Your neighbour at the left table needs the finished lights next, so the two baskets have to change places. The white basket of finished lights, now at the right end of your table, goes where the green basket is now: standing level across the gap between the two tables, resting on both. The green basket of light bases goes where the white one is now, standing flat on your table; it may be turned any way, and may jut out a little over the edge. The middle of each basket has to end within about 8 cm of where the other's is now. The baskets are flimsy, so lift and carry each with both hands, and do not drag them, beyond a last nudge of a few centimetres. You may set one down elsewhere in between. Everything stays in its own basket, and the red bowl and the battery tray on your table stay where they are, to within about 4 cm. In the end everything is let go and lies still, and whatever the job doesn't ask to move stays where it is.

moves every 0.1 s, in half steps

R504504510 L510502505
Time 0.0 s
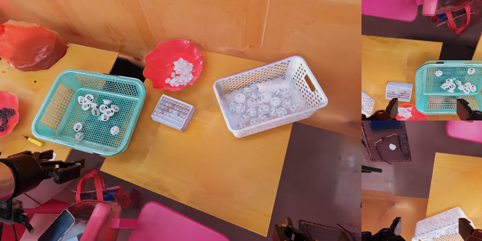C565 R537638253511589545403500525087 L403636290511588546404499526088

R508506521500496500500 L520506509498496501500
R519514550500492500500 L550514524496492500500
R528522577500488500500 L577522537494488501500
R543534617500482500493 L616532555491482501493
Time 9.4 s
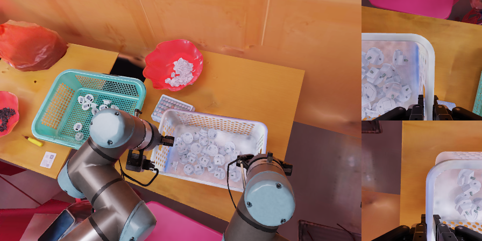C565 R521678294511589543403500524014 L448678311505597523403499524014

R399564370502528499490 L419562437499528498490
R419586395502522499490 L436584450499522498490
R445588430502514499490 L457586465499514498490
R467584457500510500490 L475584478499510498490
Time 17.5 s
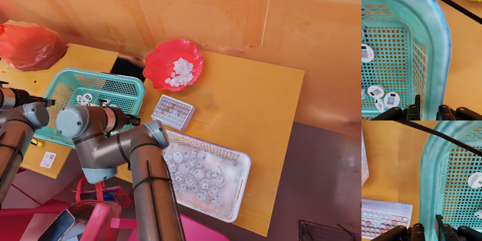C565 R420692339511591540403501526020 L332691363511591540403501526022

R501430502 L501428502
R501448502 L501446502
R501464502 L501464502
R501478502 L501478502
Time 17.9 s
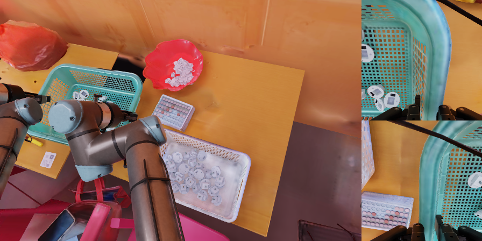C565 R420686340511591540403501526020 L332685363511591540403501526022

R501486502 L499486503
R501490502 L499490503
R500494500 L499492503
L498492501
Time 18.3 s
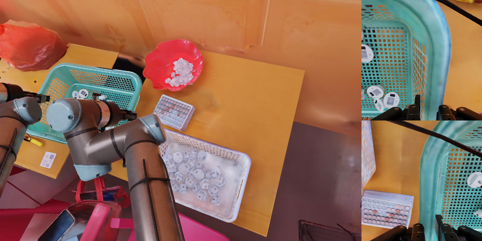C565 R420684340511591540403500526020 L333684363511591540403501526023

L498492501
L500494500
R500504500 L500494500
R500504500 L500494500
R500504500 L500496500
R500506500 L500496500
R500506500 L500496500
R500506500
R500506500
R500506500
R500506500
R500506500
R500506500
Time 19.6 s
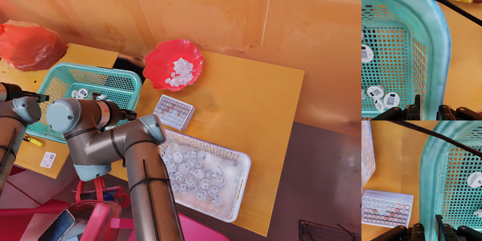C565 R420684340511591541403500526020 L332683363511591540403500526023

R499504498
hold
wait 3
R506492501 L507492503
R511482503 L512484504
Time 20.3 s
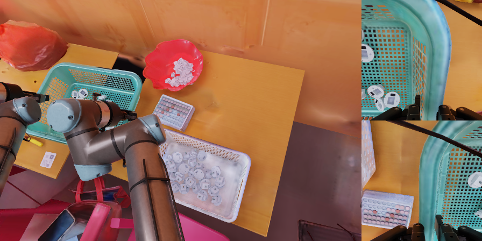C565 R420684340511591540403501526020 L333683363511591540403500526022

R532462506 L531464509
R550440509 L550446512
R583418513 L583424517
R610402515 L610408519
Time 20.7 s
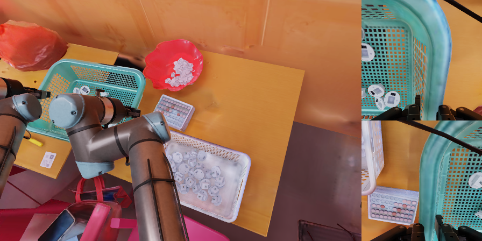C565 R426679340511591540403501526020 L338678364511591540403501526022

R645396514503502501490 L646404520501502502490
R670394513 L671402519
R690404508503504501490 L691412517501504502490
R702416505 L705424513
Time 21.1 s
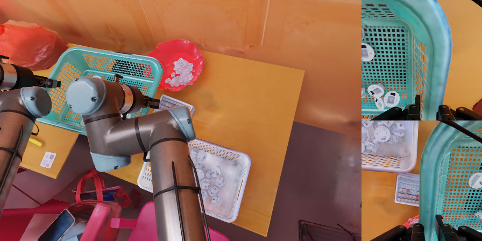C565 R445668342512591540404501527020 L358666367511591541404500527022

R712430501 L716438511
R717440498500504500490 L721448508500504500490
R721452496 L724462506
R723460492502504499490 L726470505500504500490
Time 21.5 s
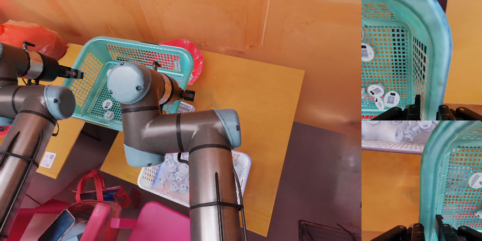C565 R471661342512591539404501529020 L384659368512591540404500528022

R725470491503504501490 L726478502
R725478488 L728486501500504500490
R725484488503504501490 L727490499
R725488488 L729496498500504500490
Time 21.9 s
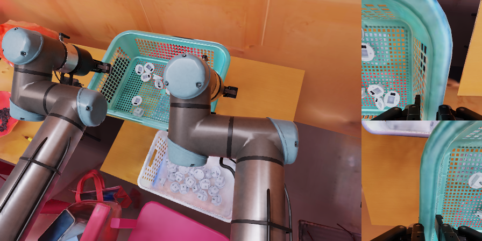C565 R497659341513591539405500530020 L411657368513591540405500530022

R727490487502504499490 L729500498
R727492487 L730504500498504501490
R726494486502504499490 L732504499
R728494485 L732504499498504501490
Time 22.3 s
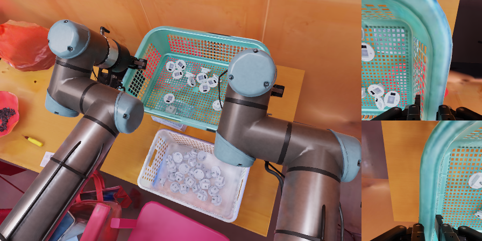C565 R524659339514591539405501532020 L439657368513591540405500531022

R724502487502504499490 L727512499
R720510487 L722520498500504500490
R706532488500504500490 L710542498
R696550490 L698560498500504500490
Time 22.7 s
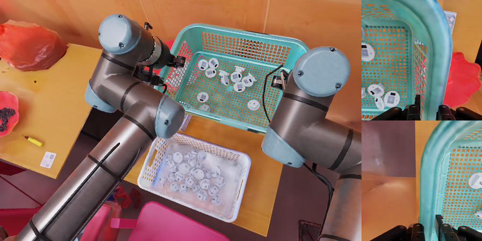C565 R547660338514591539406501533020 L462658368514591540406500533022

R671576491503504501490 L673586499
R651598494 L653608500
R621616494 L622626500
R596632495 L596642500
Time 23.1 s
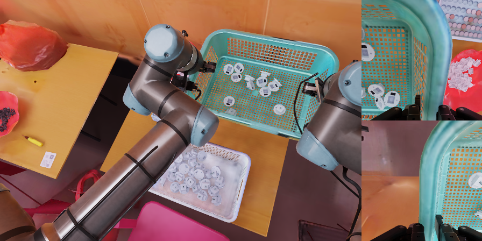C565 R567669337514591539406500534020 L482667368515591540406500534022

R566636497 L567646499
R546636498 L547648500
R528618499 L528628499
R516600499 L516610499
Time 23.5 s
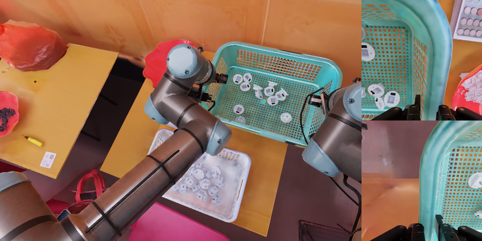C565 R575686336515591539406500535020 L490684368515591540406500534022

R509572499 L507584500
R506552501 L504562500
R503530501500500500540 L502540499500502500540
R501514502500500500540 L500524500500502500540
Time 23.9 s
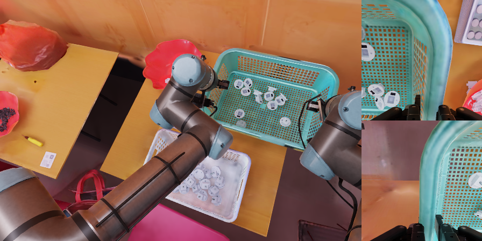C565 R576695336515591539406500535020 L491693368515591540406500534022

R501504502500500500540 L500516500500502500540
R501502502500500500540 L499512498498502501540
R503500501500500500533 L497510499499500503531
R503498501500500500518 L498510501499500503516
